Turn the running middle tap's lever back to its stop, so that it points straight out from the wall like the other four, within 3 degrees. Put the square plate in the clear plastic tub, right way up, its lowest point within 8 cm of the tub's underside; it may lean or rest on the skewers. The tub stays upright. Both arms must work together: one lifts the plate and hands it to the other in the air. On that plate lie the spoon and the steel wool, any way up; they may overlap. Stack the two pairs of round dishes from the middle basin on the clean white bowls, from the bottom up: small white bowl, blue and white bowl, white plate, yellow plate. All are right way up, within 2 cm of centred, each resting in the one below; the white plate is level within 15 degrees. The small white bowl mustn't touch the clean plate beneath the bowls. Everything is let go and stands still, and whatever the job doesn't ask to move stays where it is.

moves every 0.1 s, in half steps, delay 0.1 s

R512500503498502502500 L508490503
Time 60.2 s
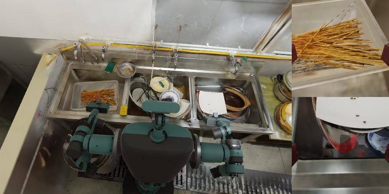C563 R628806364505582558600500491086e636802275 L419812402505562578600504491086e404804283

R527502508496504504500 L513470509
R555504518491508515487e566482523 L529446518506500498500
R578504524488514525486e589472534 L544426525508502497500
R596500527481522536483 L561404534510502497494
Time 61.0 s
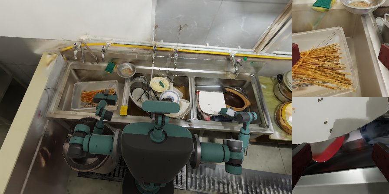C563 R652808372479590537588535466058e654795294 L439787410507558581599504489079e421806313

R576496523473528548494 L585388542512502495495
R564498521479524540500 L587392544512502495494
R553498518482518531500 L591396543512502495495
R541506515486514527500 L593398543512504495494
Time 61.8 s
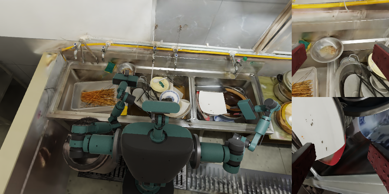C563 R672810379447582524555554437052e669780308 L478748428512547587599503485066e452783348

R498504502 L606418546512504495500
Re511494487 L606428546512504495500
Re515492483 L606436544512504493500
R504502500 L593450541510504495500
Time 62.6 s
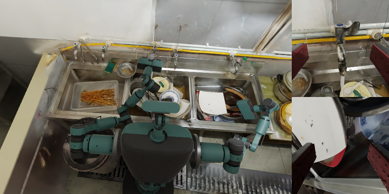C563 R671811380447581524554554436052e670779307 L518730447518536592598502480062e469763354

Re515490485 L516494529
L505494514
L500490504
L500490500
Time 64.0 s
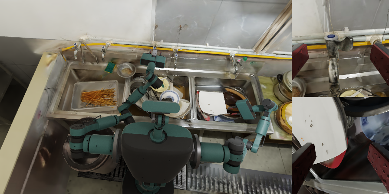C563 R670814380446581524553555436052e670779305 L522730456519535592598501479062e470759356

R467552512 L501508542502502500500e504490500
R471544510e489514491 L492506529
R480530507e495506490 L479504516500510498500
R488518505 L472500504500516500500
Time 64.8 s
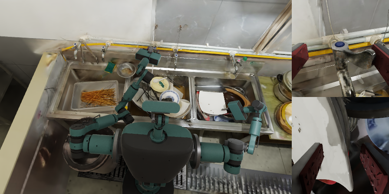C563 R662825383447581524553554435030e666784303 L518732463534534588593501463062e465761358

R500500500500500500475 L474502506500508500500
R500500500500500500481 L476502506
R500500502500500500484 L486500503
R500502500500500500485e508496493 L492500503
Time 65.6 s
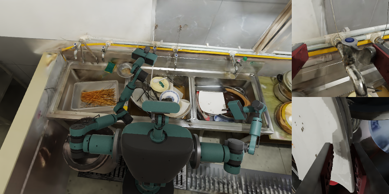C563 R662825385446580526553556437016e667783303 L513732462538534586591501460062e464763358

L488482451
L487488465
L493494482
L498498496
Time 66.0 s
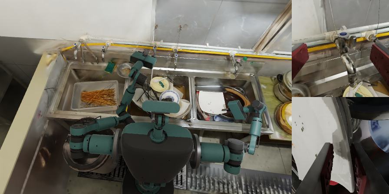C563 R662825385446580526553556437016e667783303 L511728453538534586591500460062e467765354

hold
hold
R500494500502500504490 L496506494504506504500
R500486500509500507490 L491510487509510507500
R498476500517502515490 L480522473515516515495
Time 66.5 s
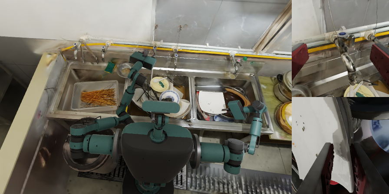C563 R662824385445579527552558437014e667783302 L511729452539533586590503457062e465767353

R496466502522502520488 L473530462524524522495
R496460502524502522490 L462542451530532530494
R494458502526502522493 L455548439535540536495
R466444506523498518495 L451554437537540535493
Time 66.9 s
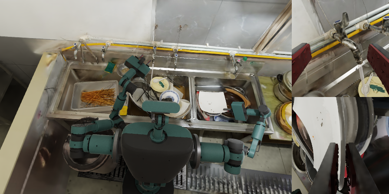C563 R661818384435566538542573445006e666785298 L504735442552525582577529443056e450780351

R438432508519496517495 L453552437537540535495
R411420513513492509495 L453552437537540537494
R399420513506488502495 L451552435537540537495
R387424514508486499495 L451554435537540537495
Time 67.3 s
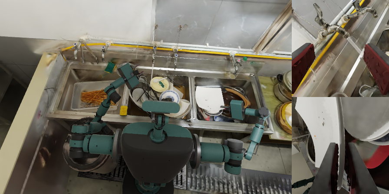C563 R648804386429556542536580453006e663788297 L495745429570520569544564437048e419791348

R383430515506488502495 L451552437537540537500
R375442515506486502495 L451550435537540535495
R373450517508486499495 L451550435537540535500
R369464518506486500495 L453550439533538536500
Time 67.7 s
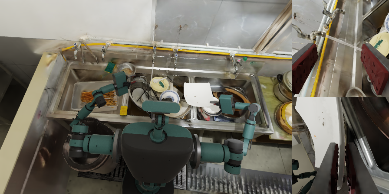C563 R623791389425555537540582458006e657791303 L486755415583524551505587452042e385786342

R365472518506486502495 L454546443531536534500
R365480516506486502495 L463536455526528526500
R363482516506486502495 L471530464520522521500
R363482516506486500495 L490532473517522519500
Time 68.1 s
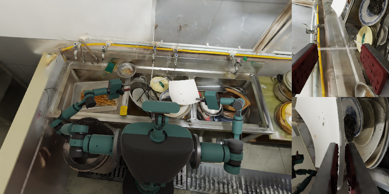C563 R598787392422554532543583464006e649793311 L478763405587532538477593472042e363772338

R365478518506486500495 L503536480517520519500
R367472518506486502495 L515526491511510511500e511506511
R365468516506486502495 L524516504
R367466516506486502495 L516506505
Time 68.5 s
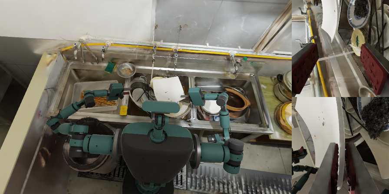C563 R567783396419553526546584471006e634793323 L478769400587539530464592487042e360768338

R371462515504486502495 L504500502
R389464512504488502495e419478550
R405466511504490502495e425480540
R434476507504492502495
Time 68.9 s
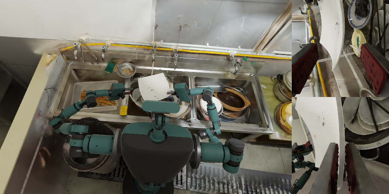C563 R542776399417553520548584476006e620789333 L480770401587538530464592487042e362770339

R460482505504494500495
R482490501
R494494500e488500501
hold
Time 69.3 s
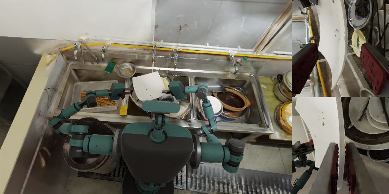C563 R535774400417553518549584478006e614787337 L480770401587538530464592487042e362770339

R498496500
hold
hold
hold
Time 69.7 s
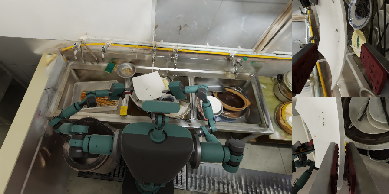C563 R535773400417553518549585478006e613787337 L480770401587538530464592487042e362770339

hold
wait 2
L508506503500502500500
L515510507
L531520518500504498500
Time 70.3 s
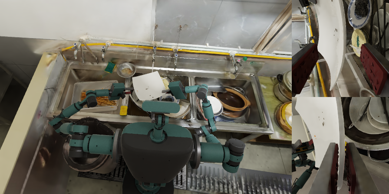C563 R535773400417552518549585479006e613787337 L480770401587539530464592487042e362770339

L544528525500506496500
L546524521498504498493
L541518515498502498493
L529510510500500500492
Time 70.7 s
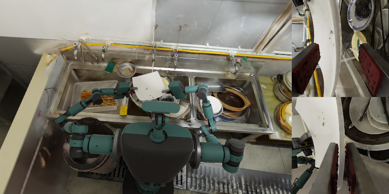C563 R535773400417552518549585479006e613787337 L489776405589538527464593487037e369774344

L519508507500500500494
L510504503502500500482
L504502502500500500484
L502500500500500500478
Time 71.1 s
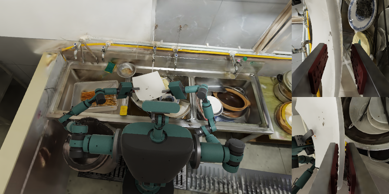C563 R535773400417552518549585479006e613787337 L492778407589538527464593487022e373776346

L500500500500500500483
L500500500500500500495
L500500500500500500495
L500500500500500500495
hold
R500502500500500500517
R500502500500500500517
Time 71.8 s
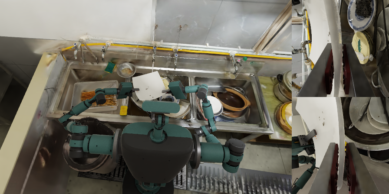C563 R535773400417552518549585479006e613787337 L492778407588538527464592488006e373776346

R504504498498500500526
R506506498498500500518
R516498497500500500506e494504494
R524490496e496502498
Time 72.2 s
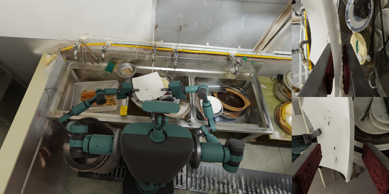C563 R536772400416551518547586480040e613787337 L492780407588539527463592487006e373776346

R547488487502500498500 L494496502498494498495
R570490475504500494500 L486494505496486498495
R578522470507498483500 L469490510492472499495
R574552467510496477500 L453486513490458499495
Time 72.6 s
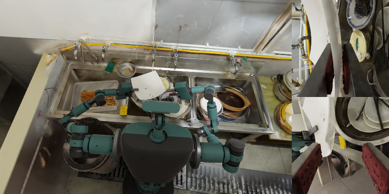C563 R546770396418553519551585483040e617787336 L490778407586539533465592481006e374779343

R575574488516492467500 L439484516486446499495
R579582512519490457500e535500489 L429482519484438497495
R585584534522490450500e532492500 L425486521484434497496
R588584548526490446500 L425490519482434497496
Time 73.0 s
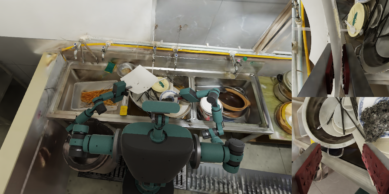C563 R563785395433571522572569497040e626789332 L477775411566544561479589459006e384791335

R584578550524490448500 L425492519482434497496
R574572547523490452500 L425494521484434497496
R551570544515494465500e503506490 L425498521484434497496
R531570540512496475500e489512487 L425502519482434495496
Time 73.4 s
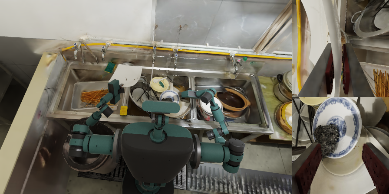C563 R579801406459585532591539513040e633787332 L460774415531552579505582444006e404797336

R508552525505498488500 L425508517482434497496
R497534512 L425512517482434497496
R496516504 L425516517484434497496
R500506502 L425518517484432497496
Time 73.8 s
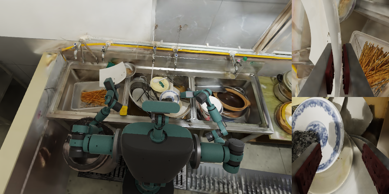C563 R580810411466587535594530516040e632788331 L444776419493563578536574443006e419795344

L425524517482434497496
L425526516482434497496
L425532516482434497496
L427536515482434497496
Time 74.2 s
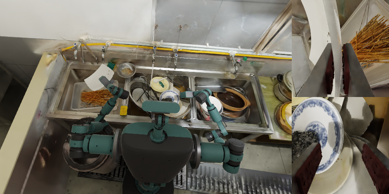C563 R580810411466587535594531516040e632788330 L430781422463571560559568457006e428790349

L427544515482434497496
L427548513482434497496
L433550513484440497496
L441548512484446497496
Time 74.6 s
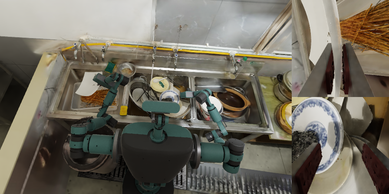C563 R581810411466587535594530516040e631788330 L412792425441578521577562486006e433781357

Re490504499 L451556510486454497496
Re490504499 L459564509490460499496
L478550506494480500496
L492534501
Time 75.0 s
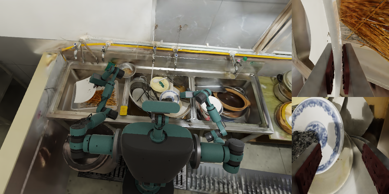C563 R580810411466587535594530516040e630789330 L403805427440580495580560506006e433774363

L498516500
L500504498
hold
hold
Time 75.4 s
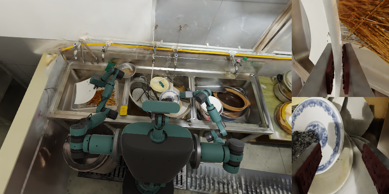C563 R580810411466587535594530516040e630789330 L402808427440580494580560506006e433775363

hold
R494510502 L498512498500498498496
R490522507 L500526500
R483544515 L502556500500502496496
R478562522 L502582500499506492496
R479556518 L500596498500504494496
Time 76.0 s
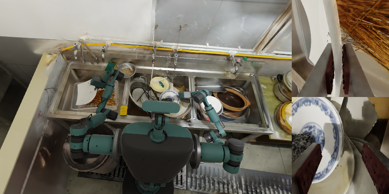C563 R578817414466587535594530516040e629790329 L403816428443582495582558505006e432776362

R483544515 L500602496
R489528511 L500588498
R492518507 L500574498
R496508504502500500478 L498548500
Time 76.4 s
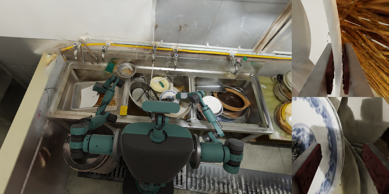C563 R575825417466587535594530515040e626791329 L403836427444583495583556504006e431780358

R500504502502500500478 L500530498
R500502500500500498472e512494503 L508520501500500498519
R500500500500500498479e514492505 L518518503500500498519
R502500500500498500481 L524510502501500490523
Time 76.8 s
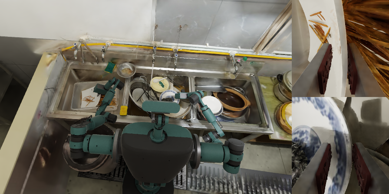C563 R573825417465587536594531516020e626791329 L403842428444583496582556505018e431781358

R502502500500498500481 L528502502501500482512
R500502500500500498481 L524494500501500482508
L522488500501500486500
L512494499501500492500
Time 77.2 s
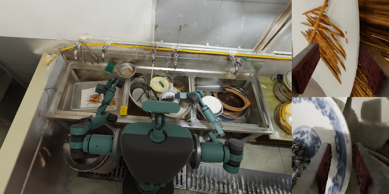C563 R573825417465586536594531516019e627790329 L408842428452588497588548505038e432780358

hold
hold
hold
hold
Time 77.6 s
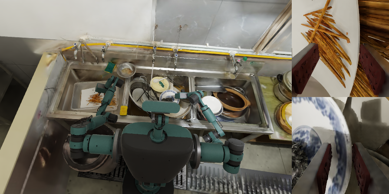C563 R573825417466587536594531516019e627790329 L409841429455589498589545506040e432781358

R502492500499500508490 L504488500
R500484498497498516490 L508474499
R498470498496498526490 L518446501
R498458500494500534484 L526422500
R496452500493500543486 L546400497506506494505
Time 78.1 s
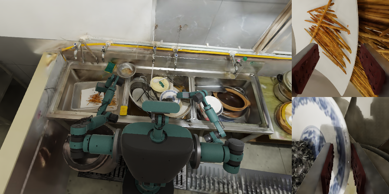C563 R574822416454583533589543516014e629791328 L412833428455589496589545505040e434780358

R494450500494500549488 L562390492509510489505
R496438502494510549489e529502486 L581396482513514485509
R496426502493518547490e524506478 L591402477517518481507
R475430508498526532490 L596410475520522476510
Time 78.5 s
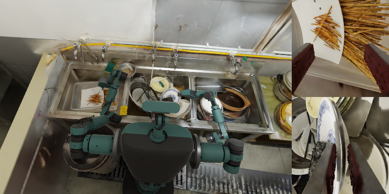C563 R573812416431565531571570511011e632792325 L426810426464593508593536501050e441779357

R451440512499530518490 L600414473522524474508
R425452514501528510490 L608424470522528472511
R409462517500526506490 L614428470524530470508
R403462517502526506490 L616436467528530468511
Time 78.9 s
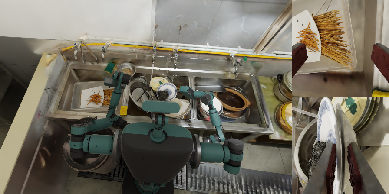C563 R562801419432557546563578496010e626795322 L448792421485595528597519487066e451779352

R401462515502526506491 L620440467530532466508
R427470511500518504492 L624450465528534466510
R452478507500510504495e446498502 L628454465526532468507
R478490504e468500498 L626468463522528470506
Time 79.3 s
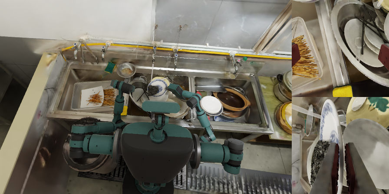C563 R546795421439555557559580487005e612796323 L474780414517586548594501466081e460782343

R490494501 L624480463520526474500
R496496500 L606498468515518481500
R498496500 L590510475511512487500
L581522488507510491500
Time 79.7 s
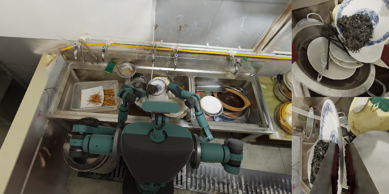C563 R544794422440555558559580486005e608796322 L498777408539574554586491450086e465786331

L574530499505508492500
L549528506502504496500
L525526510
L509512507
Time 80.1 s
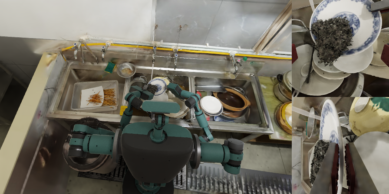C563 R544794422439554558558580486005e609796322 L511782408545571555583489446086e465789325

hold
hold
hold
hold
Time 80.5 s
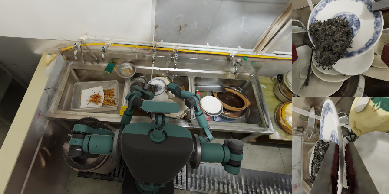C563 R544794422439554558558580486005e609796322 L512783408545571555583490446086e465789325

hold
hold
hold
hold
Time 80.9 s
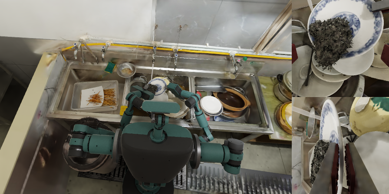C563 R544794422439554558558580486005e609796322 L512783408545571555583490446086e465789325

hold
hold
hold
hold
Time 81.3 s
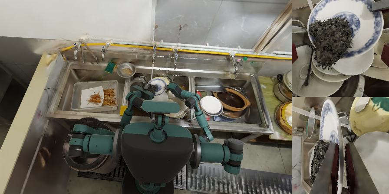C563 R544794422439554558558580486005e609796322 L512783408545571555583490446086e465789325

hold
hold
hold
hold
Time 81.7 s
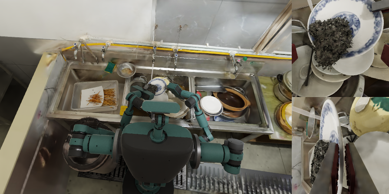C563 R544794422439554558558580486005e609796322 L512783408545571555583490446086e465789325

L494512506502508500500
L491524511502514500500
L498542522500516500500
L508556533500516500500
L520554533500508500500
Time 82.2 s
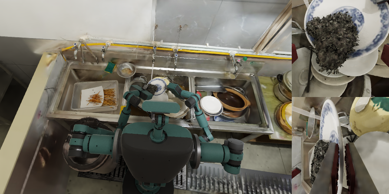C563 R544794422439554558558580486005e609796322 L511790412550570550578489438086e461791326

L526544530
L524532522
L517522517
L509510507500500500495
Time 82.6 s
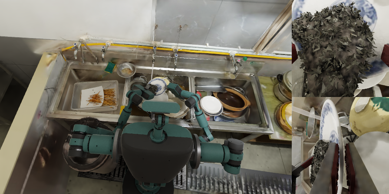C563 R544794422439554558558580486005e609796322 L516798417551570549576490436086e459792327

L502502502500500500495
L500502500500500500489
L500500502500500500489
L500500500500502500489
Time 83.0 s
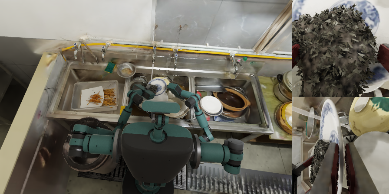C563 R544794422439554558558580486005e609796322 L517799418551570550576489436075e459792327

L500500500500502500489
L500500500500500500489
L500500500500500500489
L500500500500500500489
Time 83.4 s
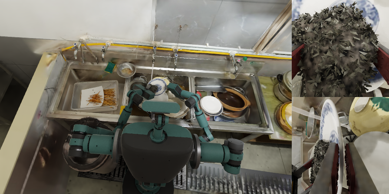C563 R544794422439554558558580486005e609796322 L517799418551570549576489436062e459792327

L500500500500500500489
L500500500500500500489
L500500500500500500495
L498486498500500500495
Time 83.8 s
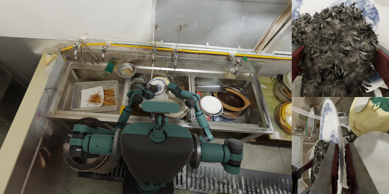C563 R544794422439554558558580486005e609796322 L517799418551570549576489436060e459792327

L496474496500500500495
L484450495500498500505
L471430492
L442446498500490502500
